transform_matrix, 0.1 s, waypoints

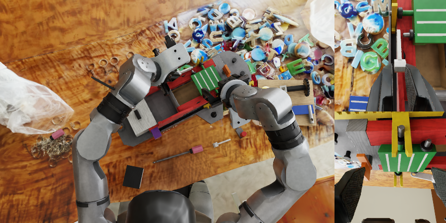R 357 -123 135, 49 24 -84, -45 89 -1, 74. L 390 -18 121, 29 -51 -81, -88 -48 -1, 11. Camera 117 -2 846, 23 1 -97, 4 -100 0
right matrix: -0.745 -0.449 0.493 0.357 -0.383 0.893 0.235 -0.123 -0.546 -0.014 -0.837 0.135; gripper: 0.074
left matrix: 0.382 -0.877 0.292 0.390 -0.711 -0.480 -0.513 -0.018 0.590 -0.012 -0.807 0.121; gripper: 0.011

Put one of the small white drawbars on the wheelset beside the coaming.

right matrix: -0.732 -0.471 0.492 0.355 -0.391 0.882 0.262 -0.114 -0.557 0.000 -0.830 0.139
left matrix: 0.384 -0.877 0.288 0.389 -0.711 -0.480 -0.513 -0.018 0.589 -0.008 -0.808 0.119; gripper: 0.000
